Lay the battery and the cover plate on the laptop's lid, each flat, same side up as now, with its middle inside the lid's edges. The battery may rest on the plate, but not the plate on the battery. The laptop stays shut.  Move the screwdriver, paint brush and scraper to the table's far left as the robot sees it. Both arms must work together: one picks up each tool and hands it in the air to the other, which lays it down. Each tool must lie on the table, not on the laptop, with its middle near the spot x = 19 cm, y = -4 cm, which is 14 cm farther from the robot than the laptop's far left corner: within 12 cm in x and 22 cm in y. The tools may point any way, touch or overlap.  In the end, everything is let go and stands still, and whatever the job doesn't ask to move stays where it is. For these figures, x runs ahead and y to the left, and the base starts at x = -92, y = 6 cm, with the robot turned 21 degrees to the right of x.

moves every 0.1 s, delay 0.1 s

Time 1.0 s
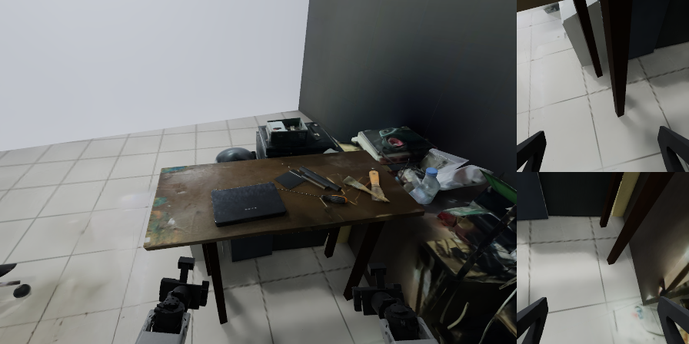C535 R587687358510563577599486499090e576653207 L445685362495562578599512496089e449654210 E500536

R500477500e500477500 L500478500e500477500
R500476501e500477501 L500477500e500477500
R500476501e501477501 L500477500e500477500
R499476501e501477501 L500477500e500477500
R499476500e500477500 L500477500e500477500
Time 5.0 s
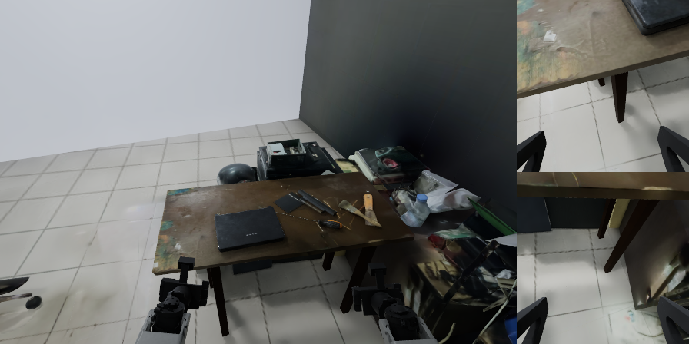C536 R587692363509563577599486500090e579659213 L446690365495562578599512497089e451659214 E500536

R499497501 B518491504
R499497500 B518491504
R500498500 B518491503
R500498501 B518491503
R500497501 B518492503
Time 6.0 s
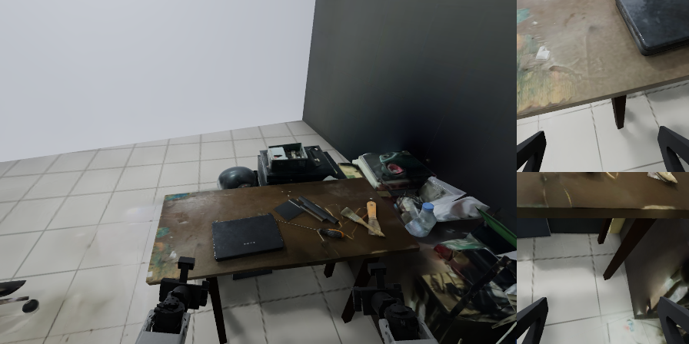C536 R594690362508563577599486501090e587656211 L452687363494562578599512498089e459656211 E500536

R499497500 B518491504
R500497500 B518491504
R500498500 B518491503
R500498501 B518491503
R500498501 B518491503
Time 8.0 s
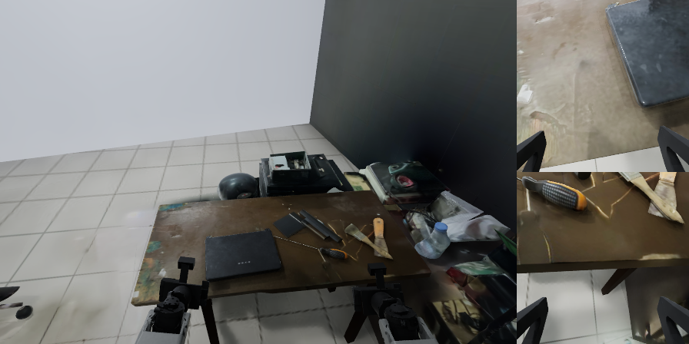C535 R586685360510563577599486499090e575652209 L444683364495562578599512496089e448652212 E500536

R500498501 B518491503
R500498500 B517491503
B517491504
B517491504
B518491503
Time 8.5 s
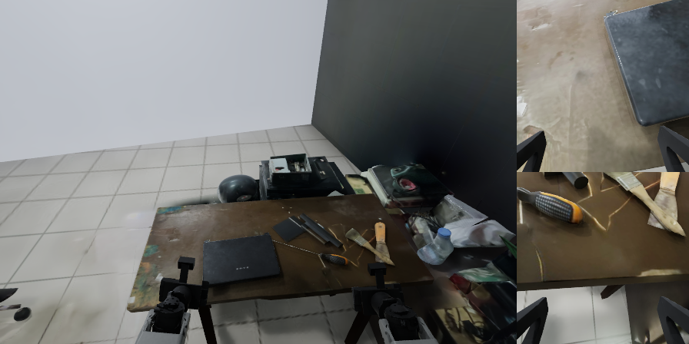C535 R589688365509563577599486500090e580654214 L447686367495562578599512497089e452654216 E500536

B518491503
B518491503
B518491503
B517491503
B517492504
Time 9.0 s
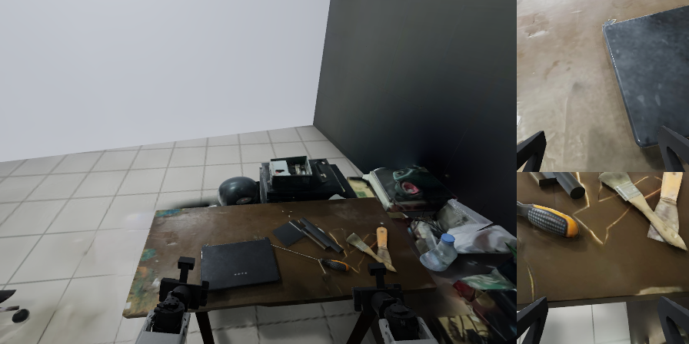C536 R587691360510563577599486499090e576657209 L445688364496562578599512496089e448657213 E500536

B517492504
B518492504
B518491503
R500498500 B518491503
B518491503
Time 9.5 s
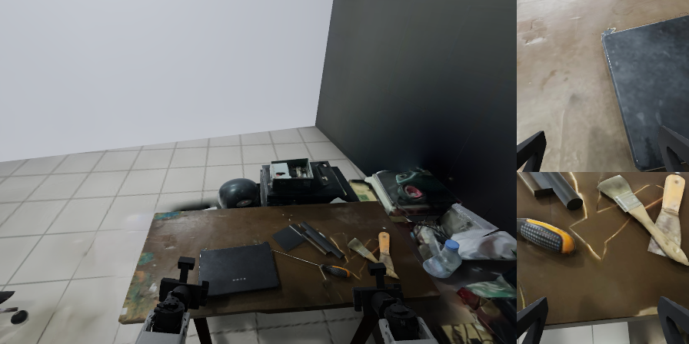C536 R591691357509563577599486499090e581658206 L449689360495562578599512496089e453658209 E500536

B517491503
B517491503
B517491503
B518491503
B518491503
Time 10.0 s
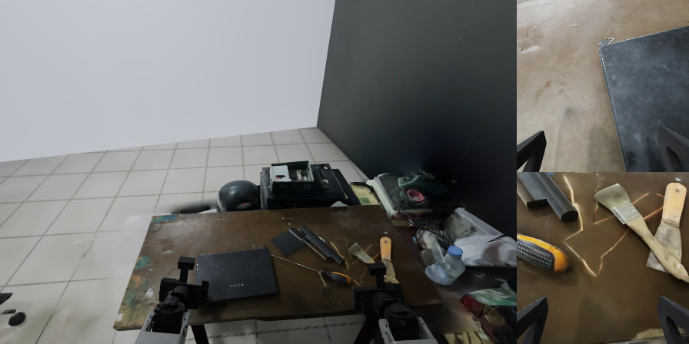C535 R589688361510563577599486499090e578655211 L447686365495562578599512496089e451655214 E500536

B518491503
B518491504
B517491504
B517491503
B517491503
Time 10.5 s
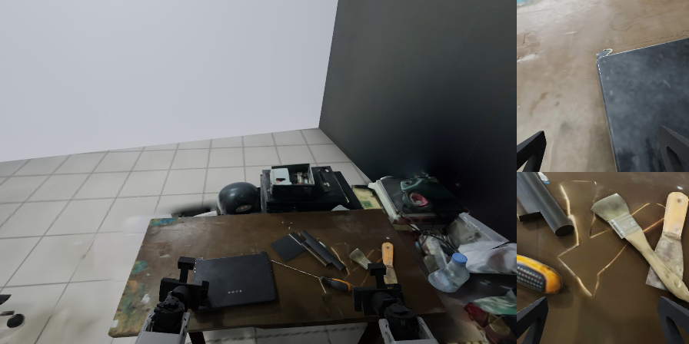C536 R588691362509563577599486499090e579658211 L447689365495562578599512496089e451658214 E500536

B517491503
B518491503
B518491503
B518491503
B518491504
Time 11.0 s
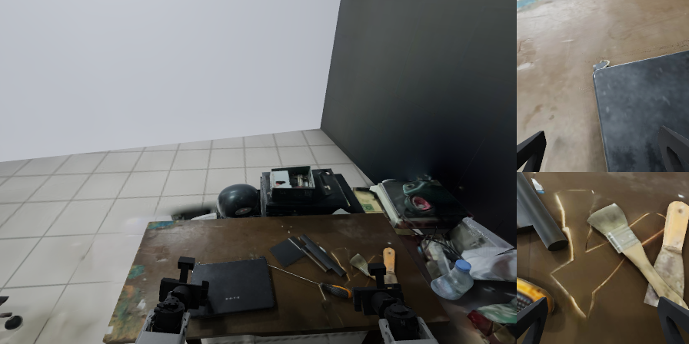C536 R586689362509563577599486499090e576656211 L444687365495562578599512496089e448656214 E500536

B517492504
R500498500 B517492503
B517492503
R500498500 B518491503
B518491503
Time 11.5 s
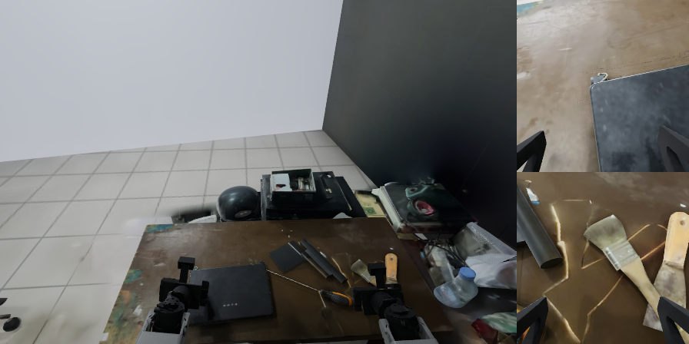C536 R590691361509563577599486500090e581657210 L448688363495562578599512497089e453657212 E500536

R500498500 B518491504
R500498500 B518491504
B517491503
R500498501 B517491503
R500498501 B517491503
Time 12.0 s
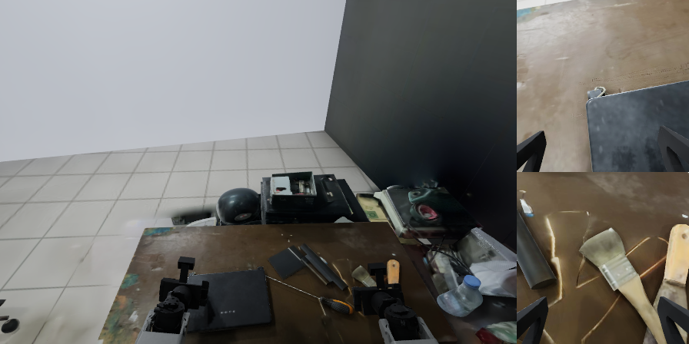C535 R588688364509563577599486500090e579655214 L446686367495562578599512497089e451655216 E500536

B517491503
B518491503
B518491503
B518491503
B518491504
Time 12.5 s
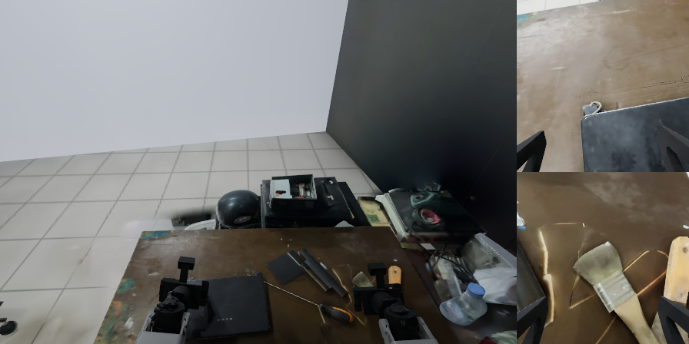C535 R588690361510563577599486499090e578657210 L446688364495562578599512496089e450657213 E500536

B517491504
B517491504
R500498500 B517491503
B517491503
L500498500 B518491503
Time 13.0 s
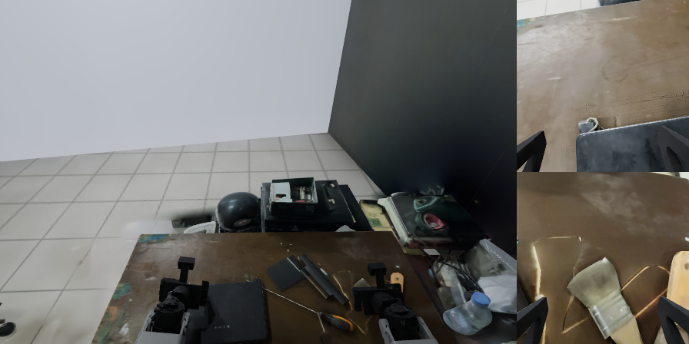C536 R587692360509563577599486500090e578659209 L446690363495562578599512497089e451659211 E500536

B518491503
B518491503
B517491503
B517492503
R500498500 L500498500 B517492503
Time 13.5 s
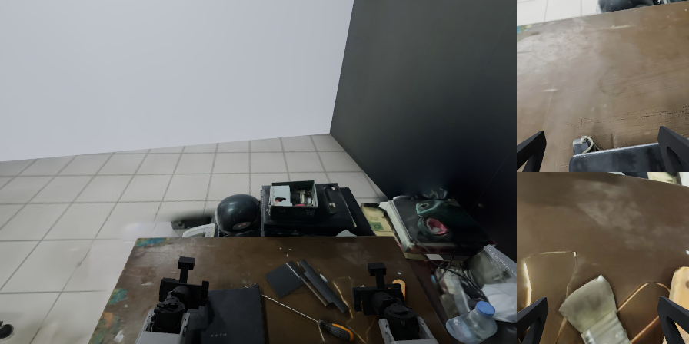C535 R587690362509563577599486500090e578657211 L445688364495562578599512497089e451657213 E500536

B517492504
B518491504
B518491503
B518491503
B518491503
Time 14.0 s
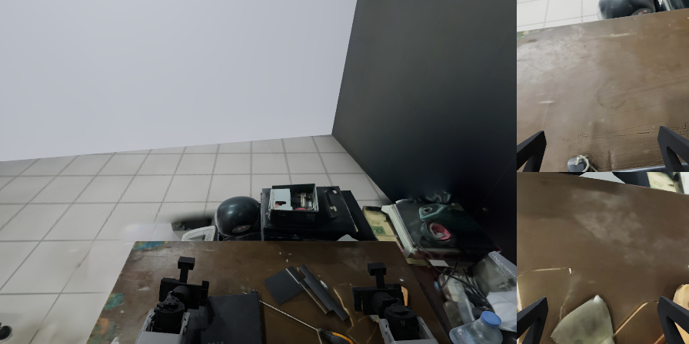C536 R588691361509563577599486500090e578658210 L446689363495562578599512497089e451658212 E500536

B517491503
B513493502
B508495502
B504497501
hold
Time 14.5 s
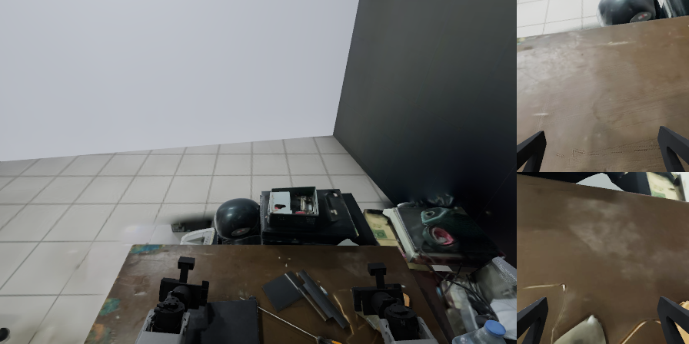C535 R587689361509563577599486500090e578656210 L446687363495562578599512497089e450656212 E500537

hold
hold
E499623
E499623
L500498500 E499578
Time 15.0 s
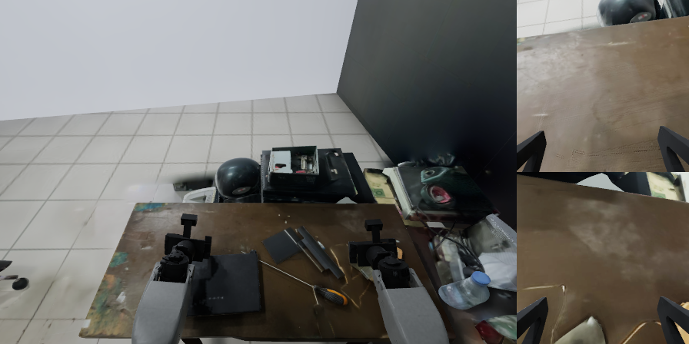C544 R591688360509563577599486500090e582654209 L449685363495562578599512497089e454654212 E500548

E499516
hold
hold
R494496498499497501500
R487495496497494501500
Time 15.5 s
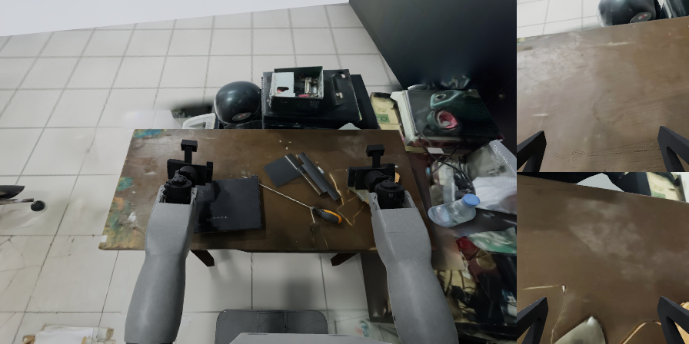C560 R589684359508563577599487500090e582651209 L448682363495562578599512496089e452651211 E500561

R473491492494488502500
R464488489492483503500
R459490487492480503500
R461495487492480502500
R462503489491481501500
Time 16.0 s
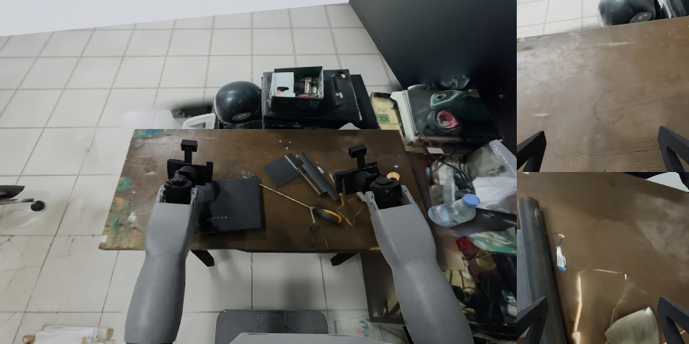C560 R568683353482573566595495532090e591649210 L448682363495562578599512496089e452651211 E500561

R464508490491481501500
R476505495494487501500
R489504498496492499500
R498500501499497499500
R499498501
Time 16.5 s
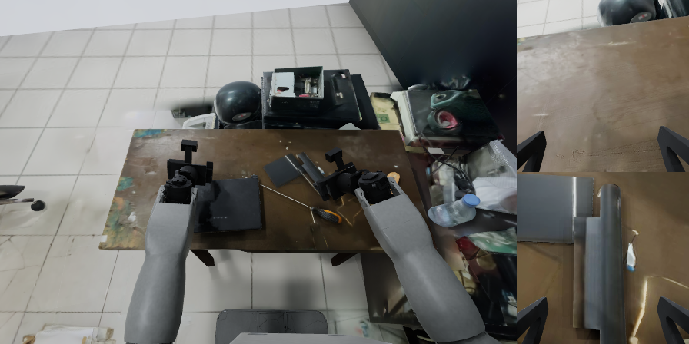C560 R555686349467579552585501552090e601647215 L448682363495562578599512496089e452651211 E500561

R501498501
hold
L500498500
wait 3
R500498500
hold
hold
R499498500
R500498500
R499502502 L500498501
R498505503
R496513506500502500500
R493516510
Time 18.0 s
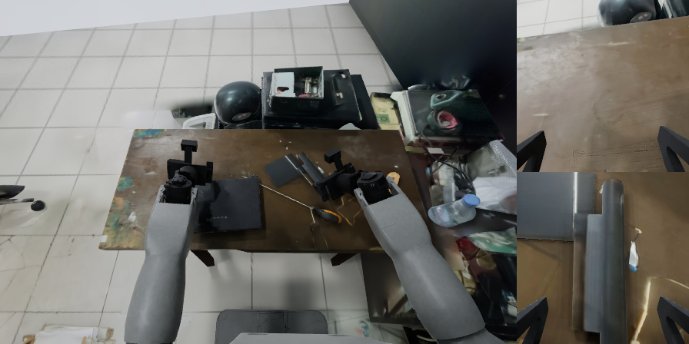C560 R556689350468579553586500551090e600647217 L448682363495562578599512496089e452651211 E500561

R490516510499502500500
R492512510 L500498500
R494508510 L500498500
R496507509
R498505506
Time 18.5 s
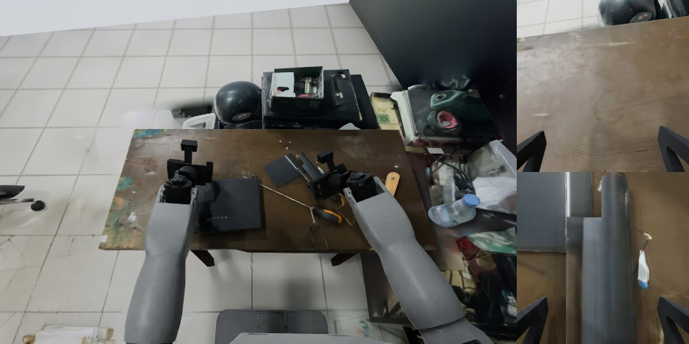C560 R553696355469579553587501549090e595648220 L448682363495562578599512496089e452651211 E500561

R497502504
R498499502
R499498501
R499497501
R499498501
R500498501
R500497501
R499497501
R499497501
R499497501
R499497501
R499497501
R499498501
R500498501
R500498500
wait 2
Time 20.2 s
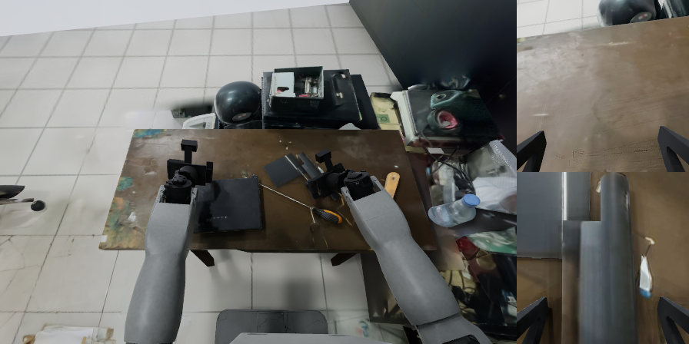C560 R552697356469579553587501549090e594648221 L448682363495562578599512496089e452651211 E500561

R500498500500500500460
R501498500500500500460
R501499500500500500460
R501499500500500500460
R500498500500500500460
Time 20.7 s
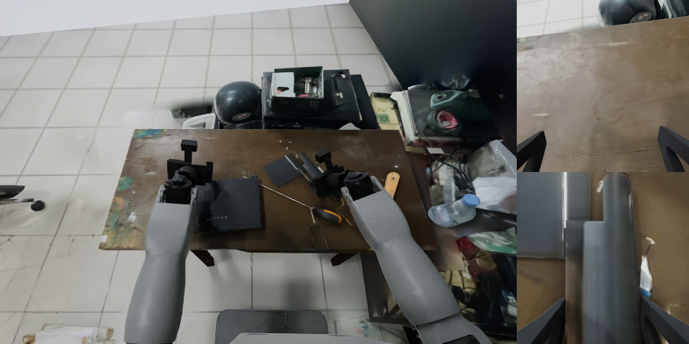C560 R552697356469579553587501549059e594648221 L448682363495562578599512496089e452651211 E500561

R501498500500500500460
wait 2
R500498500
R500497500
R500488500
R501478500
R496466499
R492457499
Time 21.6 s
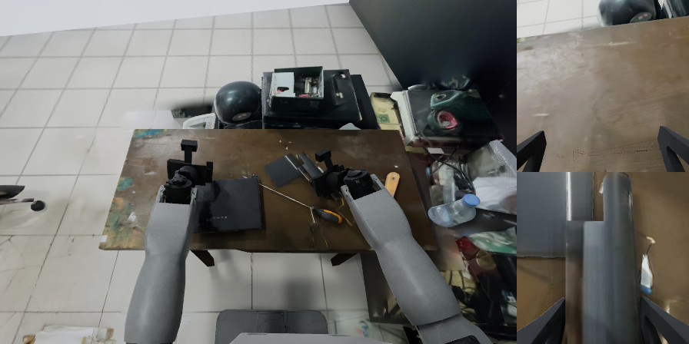C560 R551692355470580552587501549059e594647221 L448682363495562578599512496089e452650211 E500561

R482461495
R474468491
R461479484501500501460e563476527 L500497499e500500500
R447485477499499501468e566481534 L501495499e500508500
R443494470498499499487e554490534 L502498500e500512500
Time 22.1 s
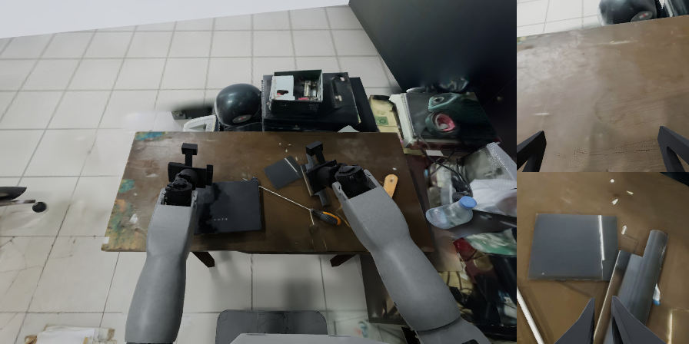C560 R536682350465577553586503551000e598647222 L449683362495562578599512497089e454651211 E500560

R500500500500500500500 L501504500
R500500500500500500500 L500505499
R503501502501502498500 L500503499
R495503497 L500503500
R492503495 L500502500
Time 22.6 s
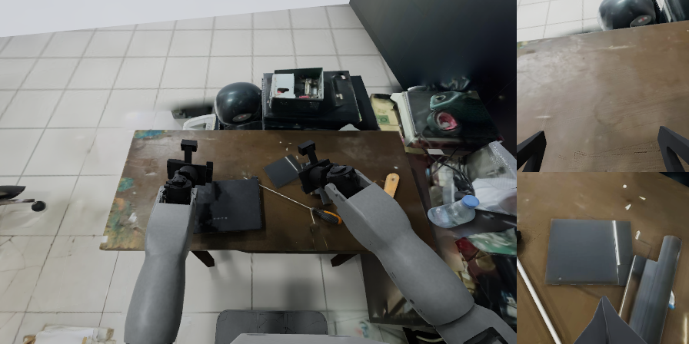C560 R534680351469578555587500549000e605644227 L448681363495561579599512496089e452651211 E500560

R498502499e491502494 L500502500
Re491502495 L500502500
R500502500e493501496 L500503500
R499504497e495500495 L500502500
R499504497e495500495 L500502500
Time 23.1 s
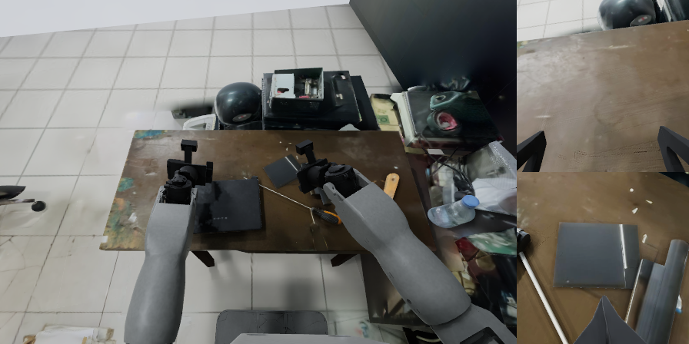C560 R534679351468577555587501549000e603644227 L448681363495562579599512496089e452651211 E500560

R499504498e495500496 L499502500
R499503498e495500496 L500502500
R499503498e495500496 L500502500
R502505498500502500540 L500502500
R504506497499503500540 L500502500
R507510494499507500540
R512511494499509501540 L500502500
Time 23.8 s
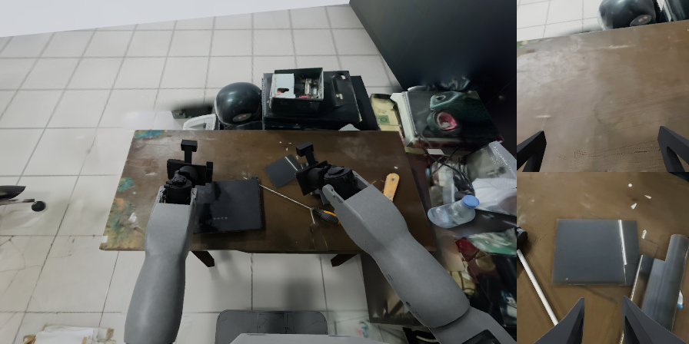C560 R536680351472577556589500545044e602645224 L448681363495562579599512496089e452651211 E500560

R513514492498511501540e494506484 L500502500
R512516490498511501532e496505485 L500502500
R513514492499511501515 L500502500
R515514492499512501505 L500502500
R510516493498510501500 L500502500
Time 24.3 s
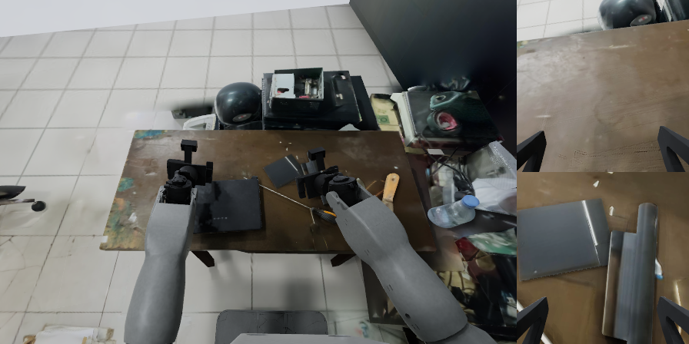C560 R546685349485578561597500524090e598647218 L448681363495562579599512496089e452651211 E500560

R506518495498508501500e498503496 L500502500
R501521504499505501500e506500509 L500502500
R500526511 L500502500
R503520517 L500502500
R500500500 B500500500
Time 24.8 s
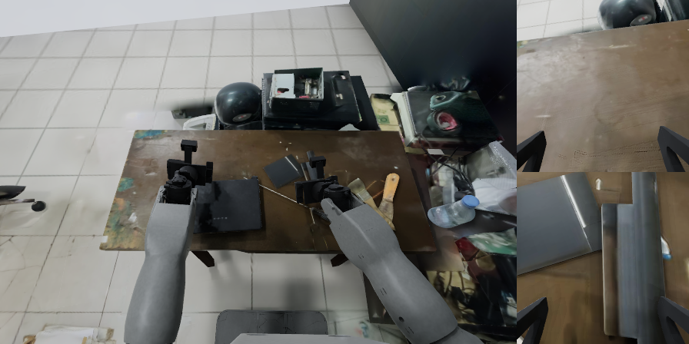C560 R545692349487579560599503517090e596648217 L448682363495562579599512496089e452651211 E500560

R500500500500500500500 B500500500
R495495501
R498504500
R500505499
R499504498
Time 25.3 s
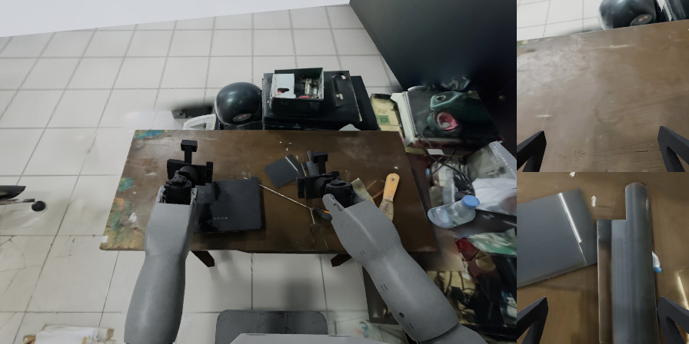C560 R546690351487578561599503517090e596648218 L448682363495562579599512496089e452651211 E500560

R500503499
R504500499
R508496500
R509498500500501499500
R510500501e519496506
R509503499499500498500e522494508
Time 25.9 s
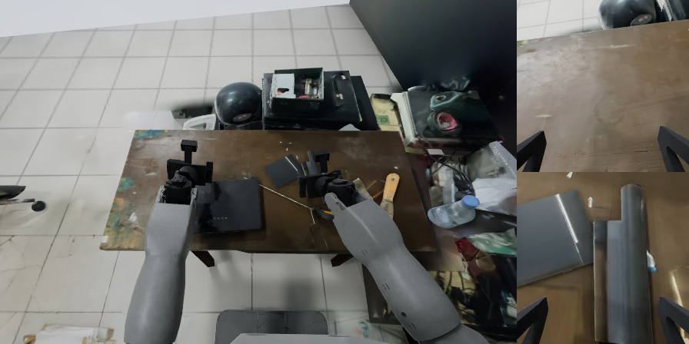C560 R548690350489578561599502515090e598647218 L448682363495562579599512496089e452651211 E500560

R511502500
R513498505
R505499504
Re508499504
Re507499504
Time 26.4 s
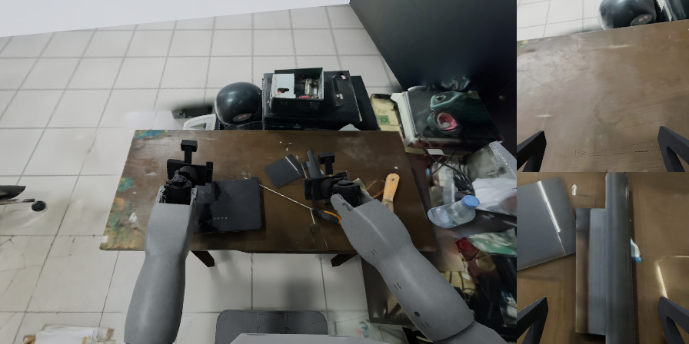C560 R550691349489580560599501516090e604645219 L448682363495562579599512496089e452651211 E500560

hold
R504500502
R502500502
hold
hold
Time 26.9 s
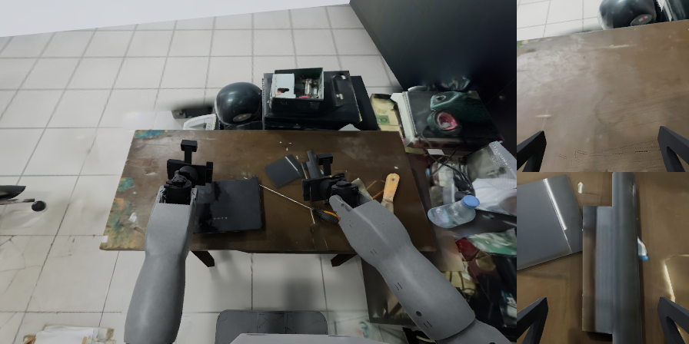C560 R550691349489579560599501517090e605645221 L448682363495562579599512496089e452651211 E500560

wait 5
R501504503500501500500
R501506506
R501510512500502500500
R502514516e506497520
R499514515e509495521
R501511514
R506510513
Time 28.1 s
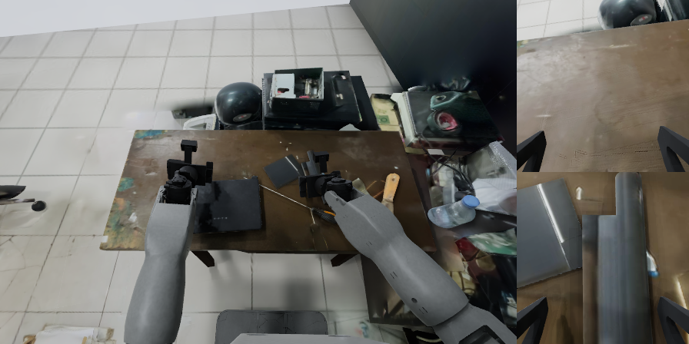C560 R550696355489579560599502515090e606644227 L448682363495562579599512496089e452651211 E500560

R502512509
R499509505e505498510
R498507503e508497509
R499504502
R502503501
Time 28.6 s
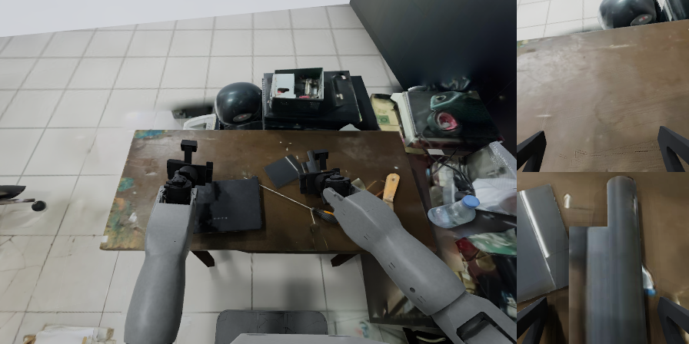C560 R550699358490579560599501515090e607642231 L448682363495562579599512496089e452651211 E500560

R501504499
R500504499
R500503499
R501503499
R500504499
R500504499
R501504499
R500504499
R500503499
R501503499
R500503499
R500503499500500500460
R500503499500500500460 L500502500
R500503499500500500460
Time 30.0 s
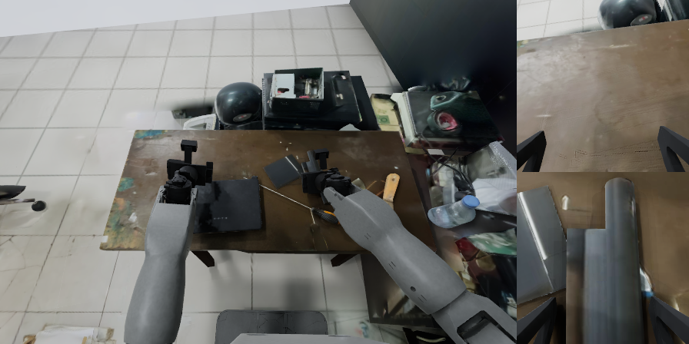C560 R550699359490579561599501515059e607642231 L448682363495562579599512496089e452651211 E500560

R500504498500500500460
R500503499500500500460
R500503499500500500460
R500503499
R500503499
R500503499
R500502500
R501500500
R501499500
R500488500
R500478499
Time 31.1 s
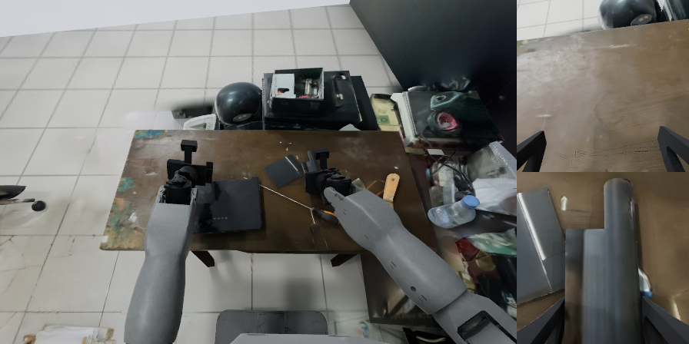C560 R551698358491580560599500515059e608642231 L448682363495562579599512496089e452651211 E500560

R495466500e512496506
R491462499e513494509
R483465497501496500490
R475470494502495500490
R459482487501493501490
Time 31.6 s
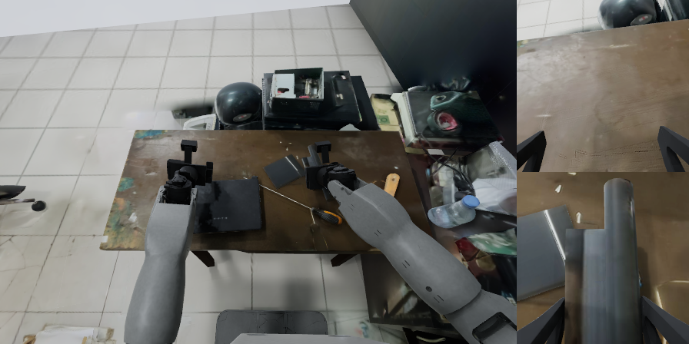C560 R547684356490580560599499517059e611640233 L448682363495562579599512496089e452651211 E500560

R447490481500491501490e494502508
R440496477500490501490e492502511
R443493480501490501490
R448490485502491501490
R444492482502491501490
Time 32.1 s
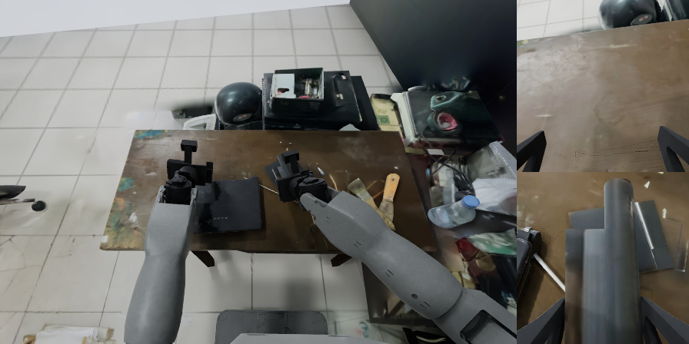C560 R521683344480581556594500533059e606642236 L448682363495562579599512496089e452651211 E500560

R441493480501490501490
R439494478501490501490e480504514
R447497482501491501490e483502516
R457500489501493501490
R477510497502497501490
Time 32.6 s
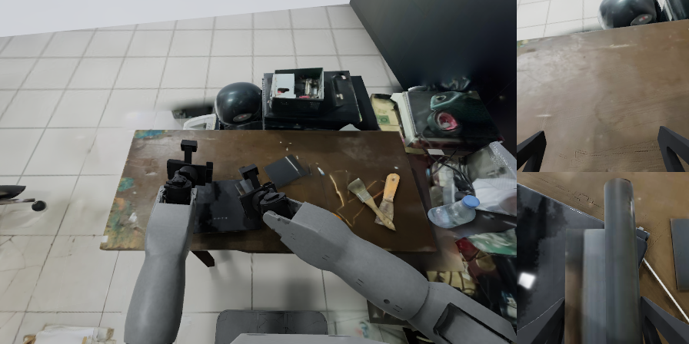C560 R493683332470580552588502548059e598643240 L448682363495562579599512496089e452651211 E500560

R489521501
R497521501e503498509
R502517502e505497511
R502505506
R501503506
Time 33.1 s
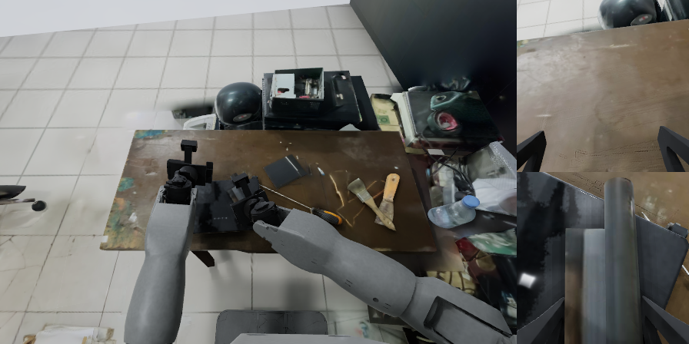C560 R491691332470579553587501548059e596643242 L448682363495562579599512496089e452651211 E500560

R499502502
Re501500505
Re501500505
hold
hold
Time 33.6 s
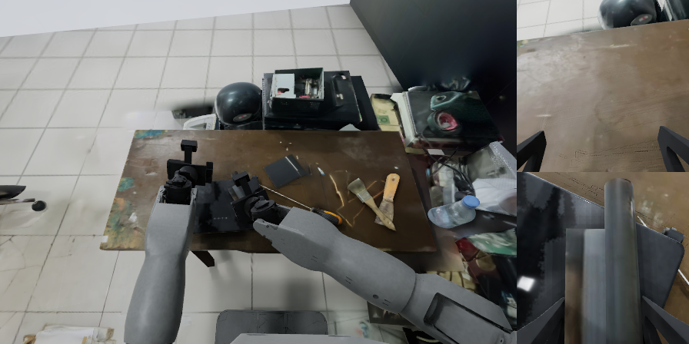C560 R490691333470579553588501548059e597642244 L448682363495562579599512496089e452651211 E500560

hold
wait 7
R500502500500500500517
R500502500500500500517
R500502500500500500515
hold
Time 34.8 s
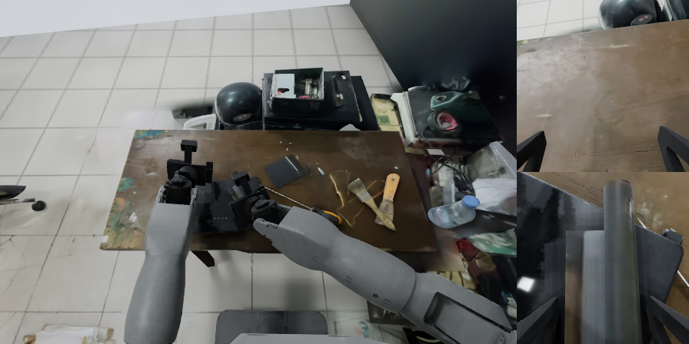C560 R490691333470579554588501548074e597642244 L448682363495562579599512496089e452651211 E500560

R500502499
R500502499
R500502499
R500497499
R500492500
R503481498499499499500
R507471499
R519472497499496500500e528489509
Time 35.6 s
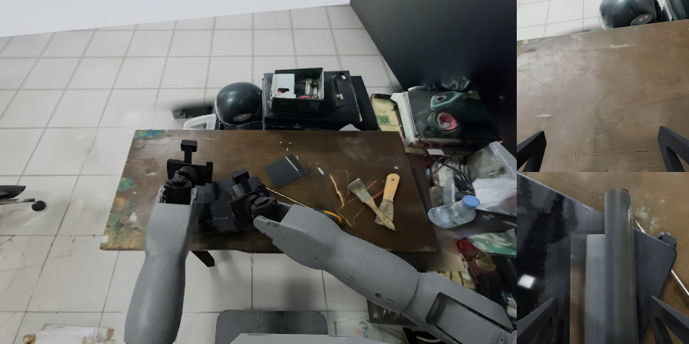C560 R491683333470580552587501549074e601640245 L448682363495562579599512496089e452651211 E500560

R531480494499493499500e544481512
R554491495499490497500
R566498496499490496500
R573502493498488496500e576453507
R579503490497486495500e580442507
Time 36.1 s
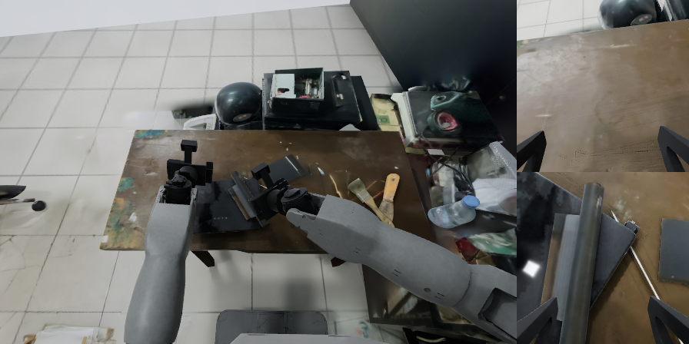C560 R509678329463581545579502561074e621630248 L448682363495562579599512496089e452651211 E500560

R584500489497484496500e582434504
R593498491498484495500e582427498
R603499490498482494500e581421491
R609499487497481494500e579418485
R607503485497481494500e570422481
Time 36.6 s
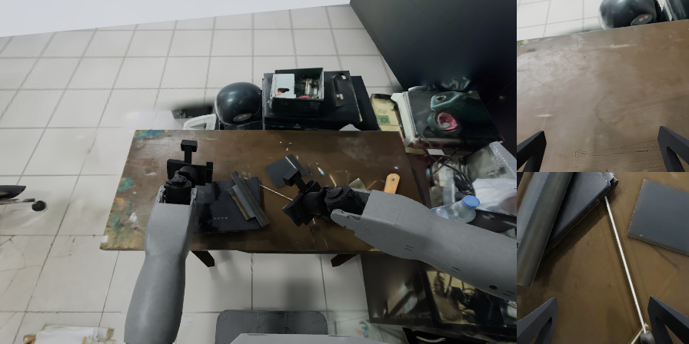C560 R531678325458584535567502575074e643611248 L448682363495562579599512496089e452651211 E500560

R606506486497481493500e561428478
R588515489497482493500e544446483
R569524492497485494500e528465489
R544524499499492495500e512484496
R519517505501498497500
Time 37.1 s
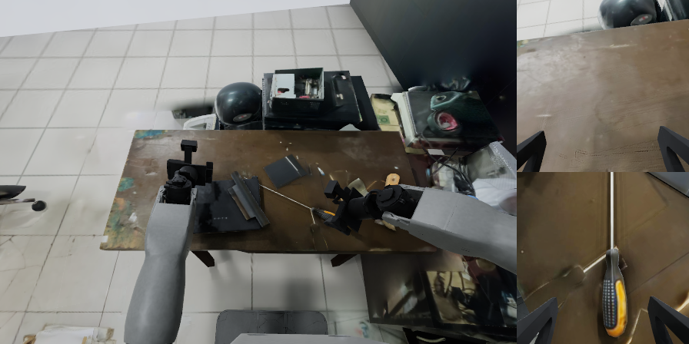C560 R562686320459588523549501587074e658594244 L448682363495562579599512496089e452651211 E500560

R495505501
R494502500
R499502500 L500502500
R500502500
R500502500
